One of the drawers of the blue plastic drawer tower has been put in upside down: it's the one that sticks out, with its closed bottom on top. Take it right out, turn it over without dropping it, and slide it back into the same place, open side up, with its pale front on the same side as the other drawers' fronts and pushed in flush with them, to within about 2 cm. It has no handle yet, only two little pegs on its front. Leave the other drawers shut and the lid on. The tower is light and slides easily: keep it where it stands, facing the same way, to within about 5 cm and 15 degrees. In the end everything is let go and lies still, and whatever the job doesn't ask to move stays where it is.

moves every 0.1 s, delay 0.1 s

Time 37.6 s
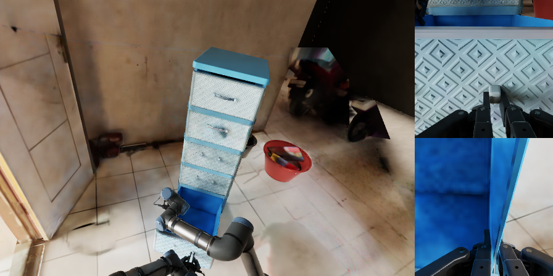C535 R496815485518583553403506524006 L533819391522531593597500477014

R501504504504500499493 L500513505503499499490
R501504503503500499493 L500513505503499500490
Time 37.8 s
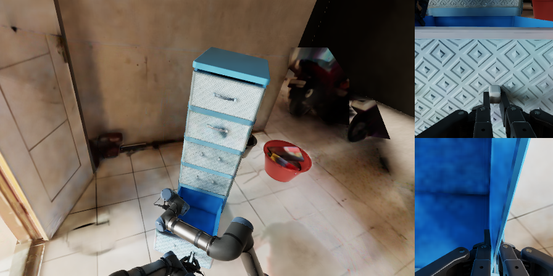C535 R496815486519582555403506524006 L533821392522529593597500478014

R501504503503500499493 L500513504503500499490
R501504503 L501512505503500499490
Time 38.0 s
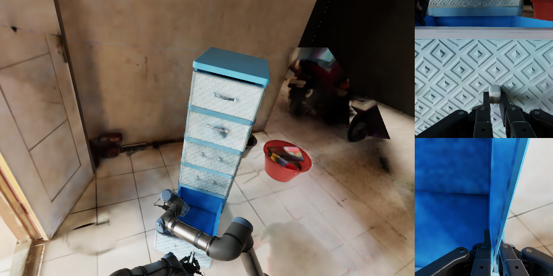C535 R496816487519580556403506524006 L533823393521527594597500478014

R500504504502500499493 L500511506503499499490
R501504505502500499493 L501511507
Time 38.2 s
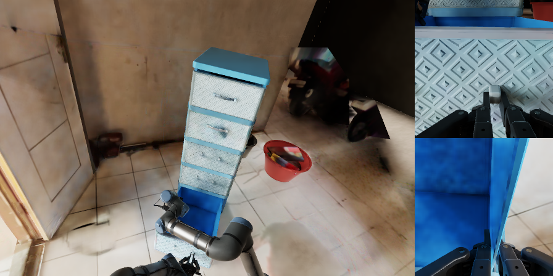C535 R496816487519579558403506524006 L533825393522525594597499478014

R502504507503500499493 L501510508502499500490
R503504508 L501509509502500500490
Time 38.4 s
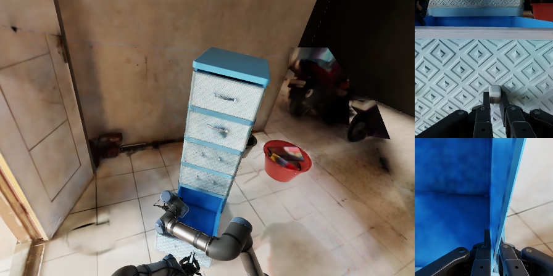C535 R496817488520578559403506524006 L534827395521524595598500478014

R503505508 L502508509
R503504509501500500493 L501507509
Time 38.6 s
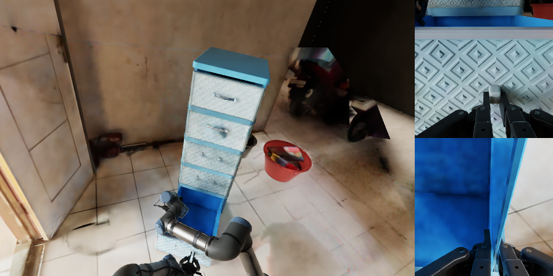C535 R497817490520578560403506524006 L534829396522523595597500478014

R502503506 L500504506
R501501503 L500501504
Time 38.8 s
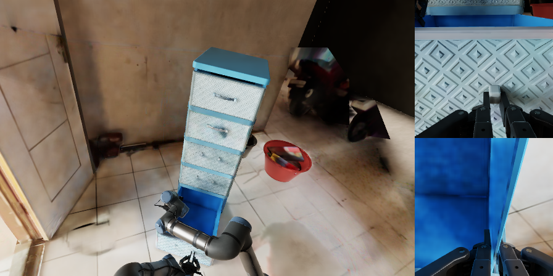C535 R497818491520577560403506524006 L534830397522523595597500478014

hold
hold
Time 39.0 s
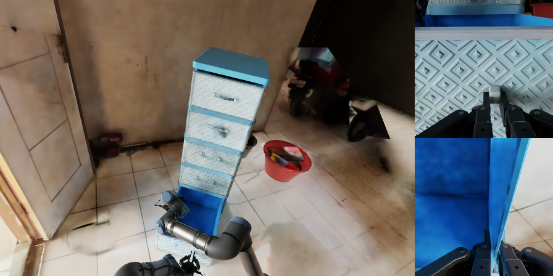C535 R497818491520577561403506524006 L534830398522523595598500478014

hold
R501501501500500500533
R501501501500500500533
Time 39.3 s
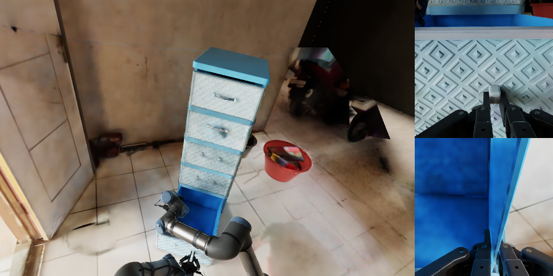C535 R497818491520577561403506524006 L534830398522523595597500478014

R501501501500500500533
R501501500500500500522
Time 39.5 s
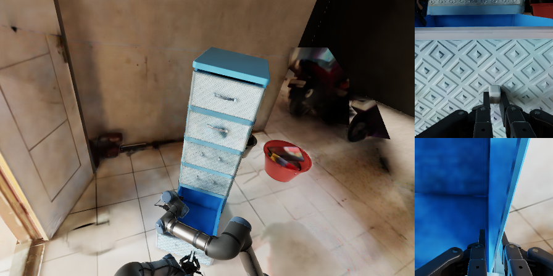C535 R497818491520577561403506524023 L534830398522523595597500478014

R501501500500500500510
hold
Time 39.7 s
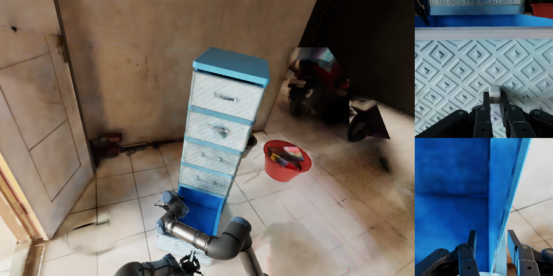C535 R497818491520577561403506524039 L534830398522523595598500478014

hold
hold
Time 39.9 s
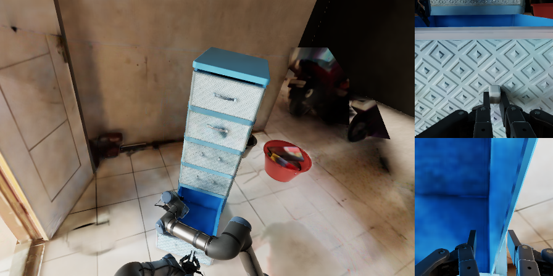C535 R497818491520577561403506524039 L534830398521523595598500478014

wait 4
R500495500 L501500502
R500491500 L501500504
R501481499 L503500511
R501473499 L504500515
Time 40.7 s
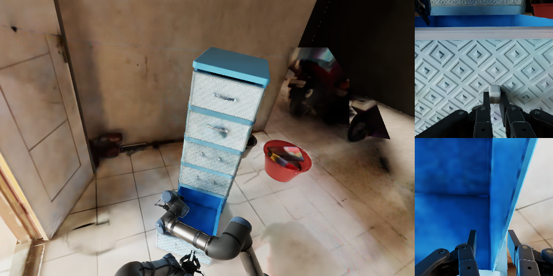C535 R497817491520577561403506524039 L534830399521522595598500478014

R503461497 L507501523
R504454495 L508501527
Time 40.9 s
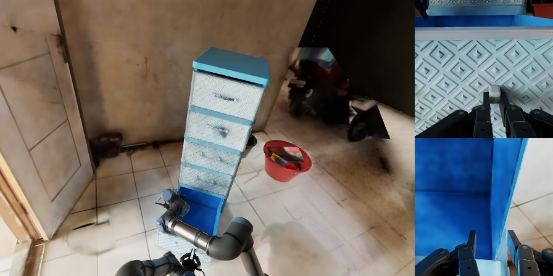C535 R498812491520577561403506524039 L535830402521522595598500478014

R510444492 L511501536501501500490
R514440490 L512501540
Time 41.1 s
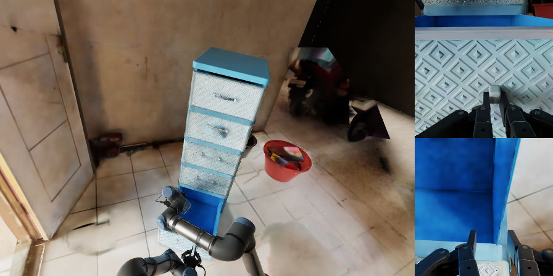C535 R499803490520577561403506524039 L536830408521522595598500478014

R523438486 L514502548
R530439484 L515502552
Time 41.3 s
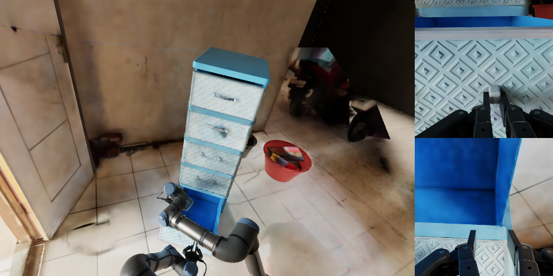C535 R502792488520577561403506524039 L538830415522521595597500478014

R540444481 L516502558499501500490
R544449479 L517501560
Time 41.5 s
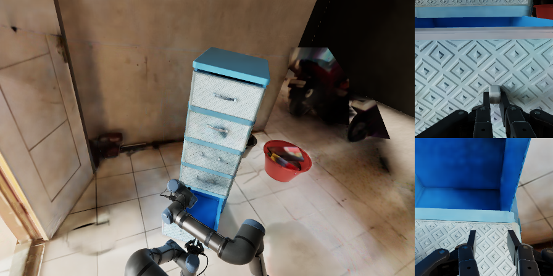C535 R508781485519577561403506524039 L541831425522521595597500478014

R551458476 L517501563
R554462475 L517501563
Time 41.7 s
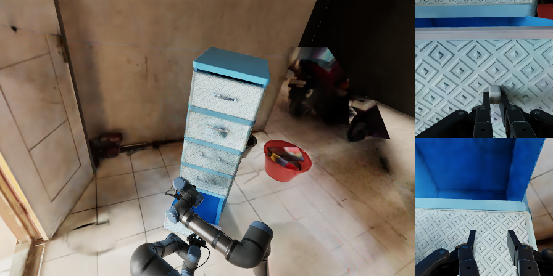C535 R516773482519577561403506524039 L544831436523522595597500477014

R559470475 L516502563
R559474475 L517501562
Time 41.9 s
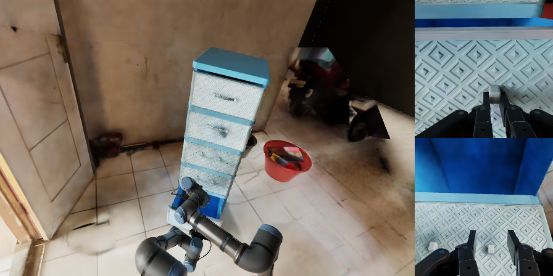C535 R526766477519577561403506524039 L546831448523522595597500477014

R559481475 L517502563
R557484476 L517501563
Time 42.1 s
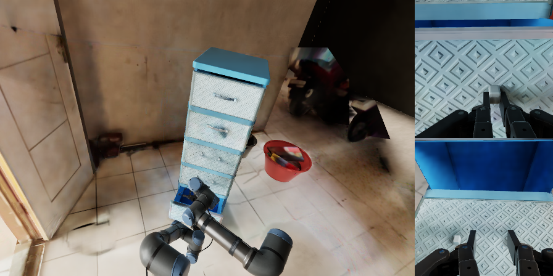C535 R537762473520577561403506524039 L549831459523522595597500477014

R553489478 L515502559
R549492480 L515501554
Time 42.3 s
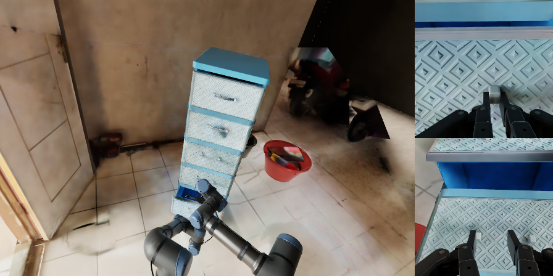C535 R547759469520577561403506524039 L552831471523522595597500477014

R541495483 L512501543
R535496485 L510501536
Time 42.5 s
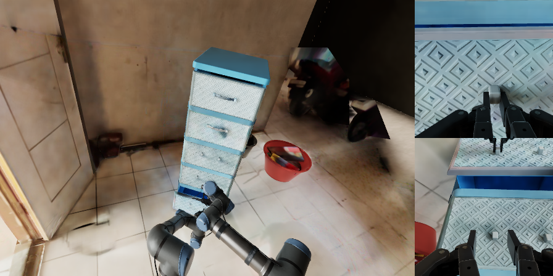C535 R556758466520577561403506524039 L554831481523522595597500477014

R524498490 L506502523
R500500500 L500500500
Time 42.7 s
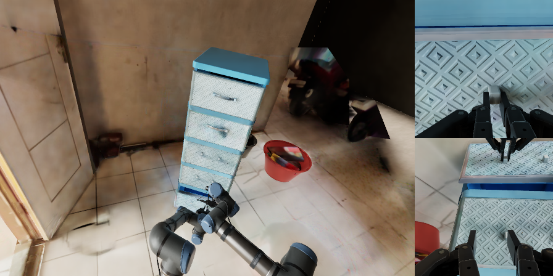C535 R562757464519577561403506524039 L556831484523522595597500476014

R500500500 L500500500
L499501498
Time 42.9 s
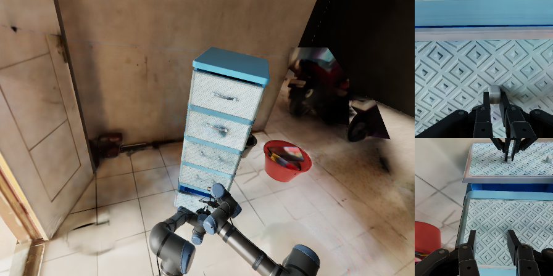C535 R563757463519577561403506524039 L556831485523522595597500477014

R506500496 L499501497
hold
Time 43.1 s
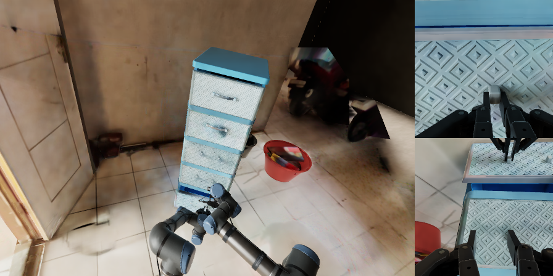C535 R563757463519577561403506524039 L555831484523522595597500477014

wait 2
L500501498500502500490
L499501497500503500490
L499501495500505500490
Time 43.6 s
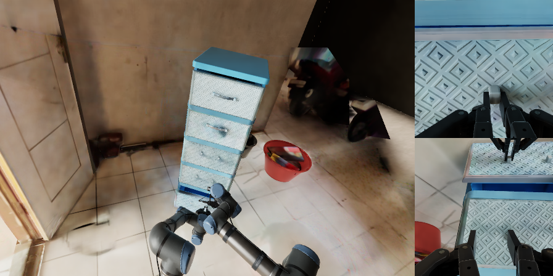C535 R563757463519577561403506524039 L555831484524522595597500476014

L498500493500505500490
L497500491500504500490
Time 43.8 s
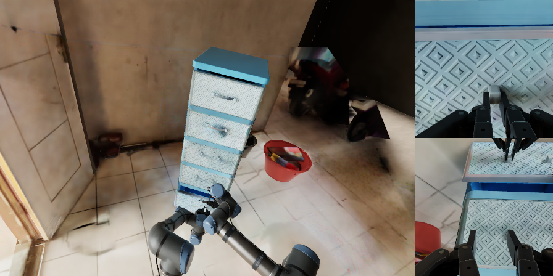C535 R563757463520577561403506524039 L555831483526522594596500473014

L496500490500503500490
L496501490
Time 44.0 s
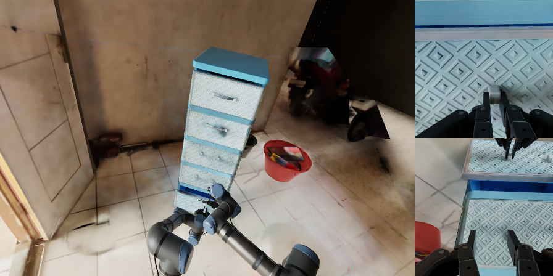C535 R563757463520577561403506524039 L555831482529522593596500471014

L496500491
L497500495
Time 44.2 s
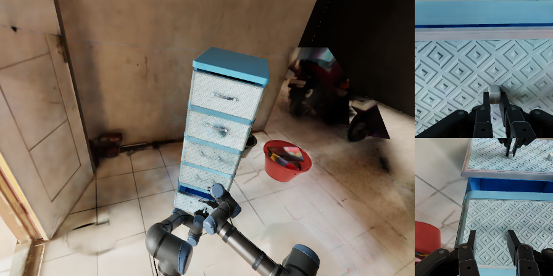C535 R563757463519577561403506524039 L554831480529522593595500470014

L499500497
hold
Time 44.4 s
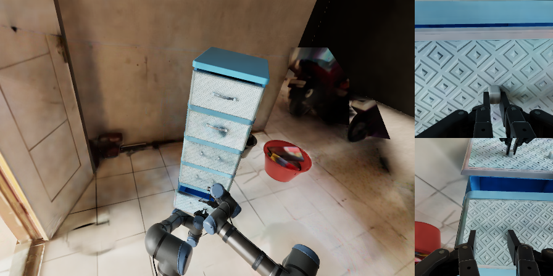C535 R563757463519577561403506524039 L553831479529522593595500470014

hold
L500501501
L501500503500499500490
L501500506
L502501509499498500490
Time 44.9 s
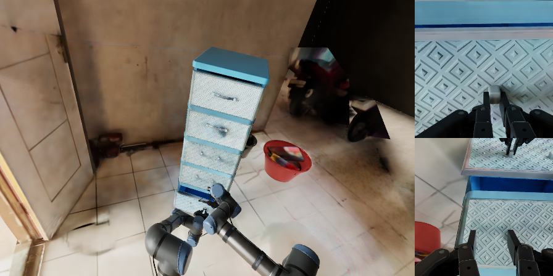C535 R563757463519577561403506524039 L553831480529522593596500470014

L503501511
L504501513
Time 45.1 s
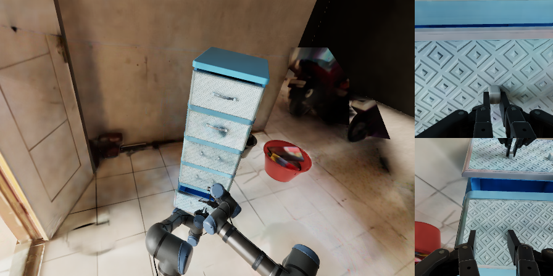C535 R563757463519577561403506524039 L554831481528522593596500471014

L505501514
L505501515
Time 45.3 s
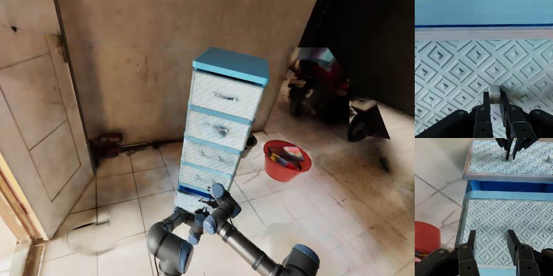C535 R563757463519577561403506524039 L554831483528522593596499472014

L504501515
L504501514
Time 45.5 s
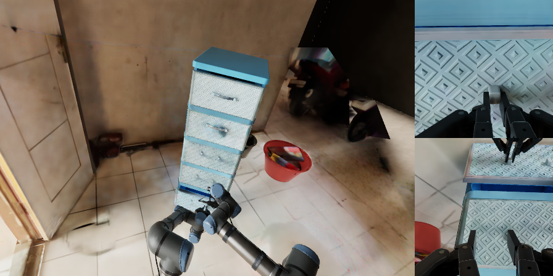C535 R563757463519577561403506524039 L555831486528522593596499472014

L503501512
L503501510
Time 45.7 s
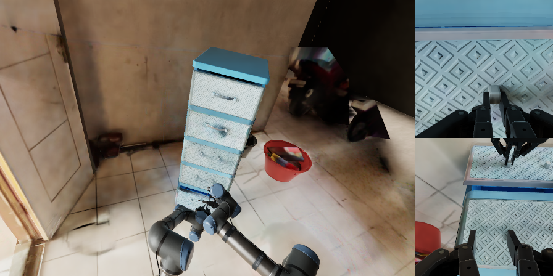C535 R563757463519577561403506524039 L556831489528522593596499472014

L501501506
L501501503
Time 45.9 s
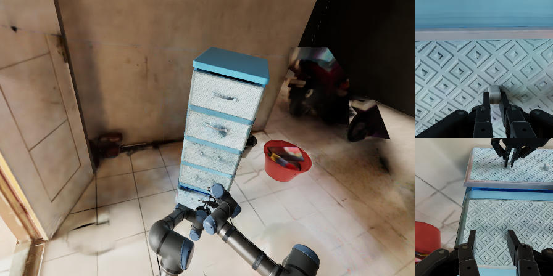C535 R563757463519577561403506524039 L556831490528522593596499472014

hold
hold
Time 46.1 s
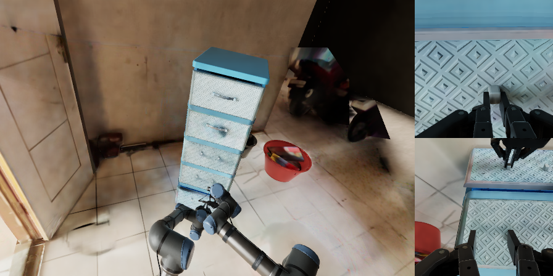C535 R563757463519577561403506524039 L556831490528522593596499472014

hold
L501501503
L501501506
L503501513
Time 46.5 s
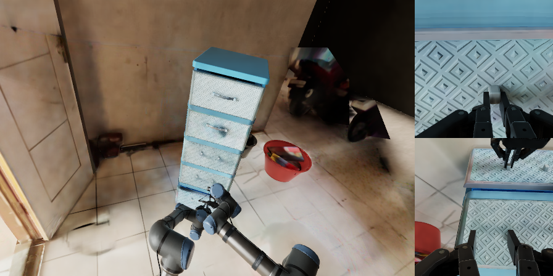C535 R563757463519577561403506524039 L556831491528522593596499472014

L504501518500499500490
L505501520
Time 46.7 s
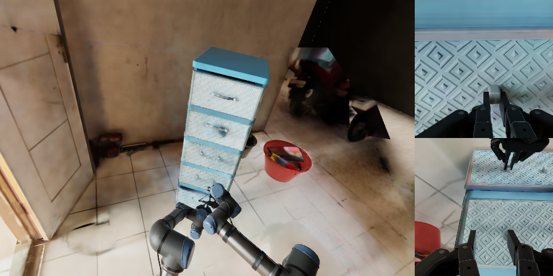C535 R563757463519577561403506524039 L557831493528522593596499472014

L504501518
L503501512
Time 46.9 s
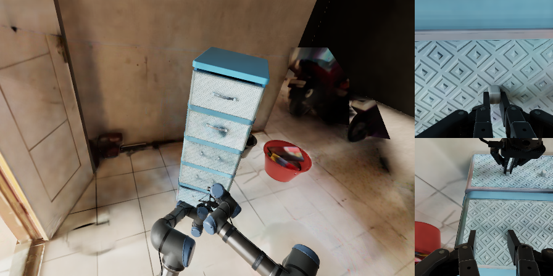C535 R563757463519577561403506524039 L558831497527522594596499473014

L502501509
L501501504
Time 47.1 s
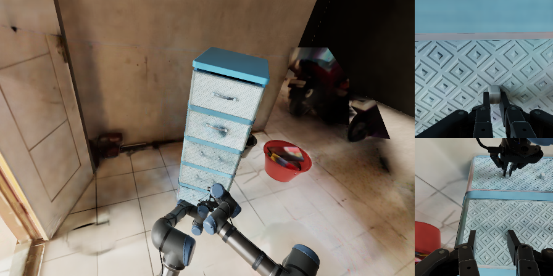C535 R563757463519577561403506524039 L558831499527522594596499473014

L501501502
hold
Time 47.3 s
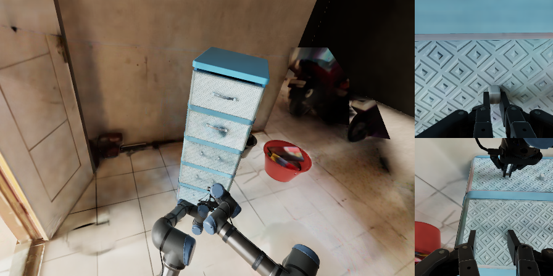C535 R563757463519577561403506524039 L558831500527522594596499473014

hold
L500501499500500500534
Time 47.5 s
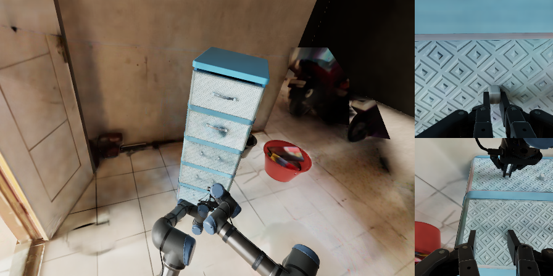C535 R563757463519577561403506524039 L558831500527522594596499473014

L499501499500500500534
L498501496500500500534
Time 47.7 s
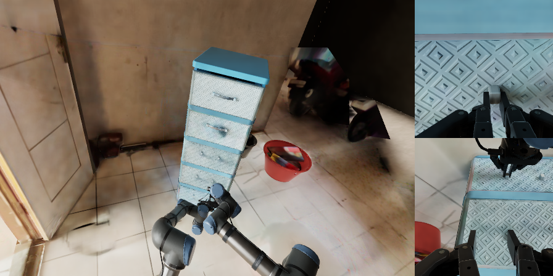C535 R563757463519577561403506524039 L558831500527522594596499473018

L498500494500500500525
L496497485500500500512
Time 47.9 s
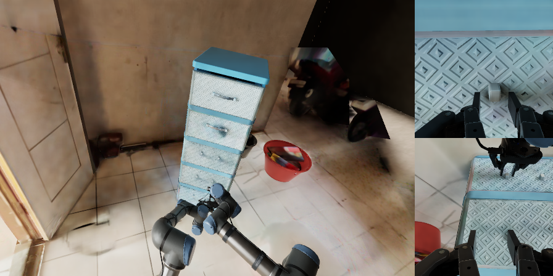C535 R563757463519577561403506524039 L558832499527522594596499473041

L495494479
L492493467
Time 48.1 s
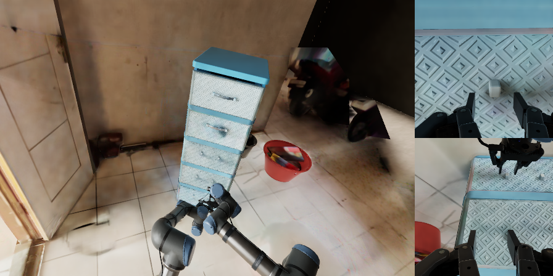C535 R563757463519577561403506524039 L557832497527523594596499473048

L490493461
L489493460
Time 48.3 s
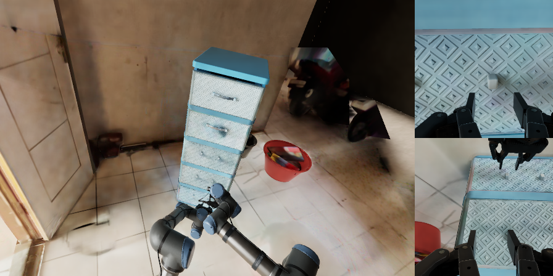C535 R563757463519577561403506524039 L556831491527523594596499473048

L491493465
L494494476
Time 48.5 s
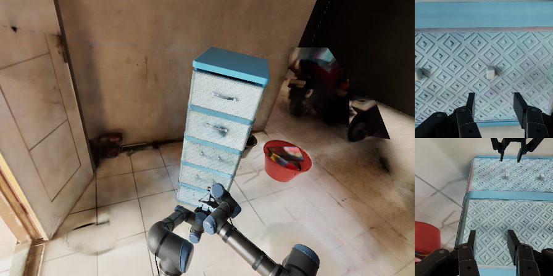C535 R563757463519577561403506524039 L554830484527523594596499473048

L496495483
L498497492
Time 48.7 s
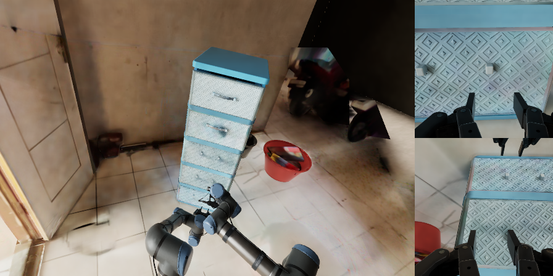C535 R563757463519577561403506524039 L553829480527523594596499473048

L499498496
hold
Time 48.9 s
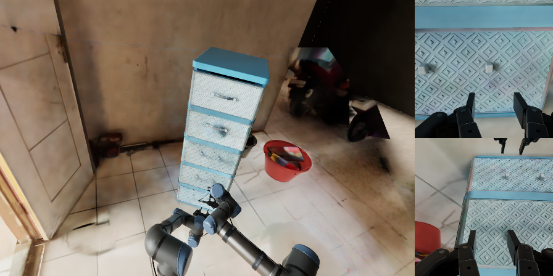C535 R563757463519577561403506524039 L553829478527523594596499473048

hold
hold
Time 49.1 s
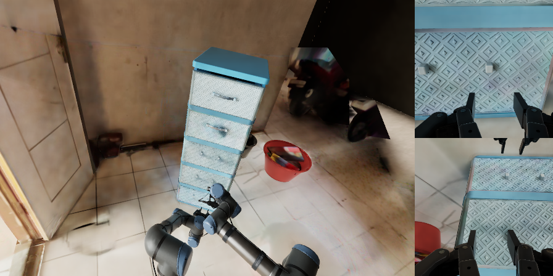C535 R563757463519577561403506524039 L553829478527522594596499473048

hold
hold
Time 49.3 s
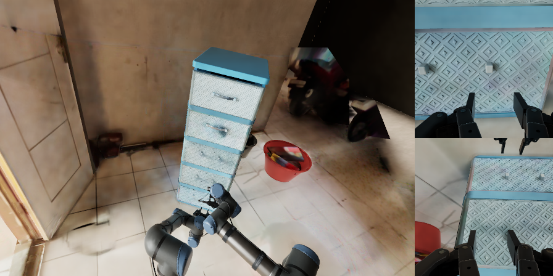C535 R563757463519577561403506524039 L553829478527522594596499473048

hold
hold
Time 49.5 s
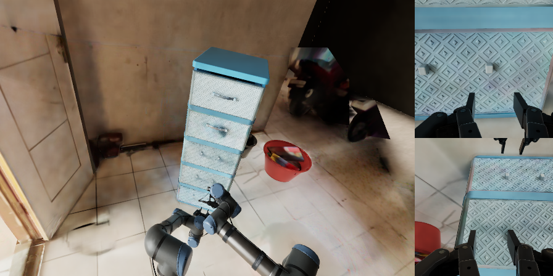C535 R563757463519577561403506524039 L553829478527522594596499473048

hold
hold
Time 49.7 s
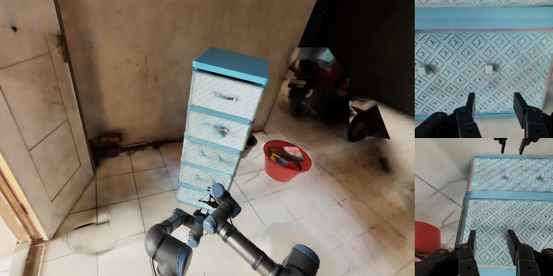C535 R563757463519577561403506524039 L553829478527522594596499473048

hold
hold
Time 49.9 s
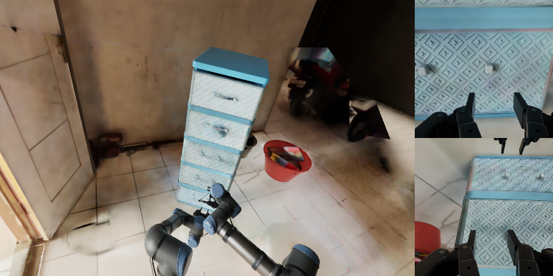C535 R563757463519577561403506524039 L553829478527522594596499473048

hold
hold
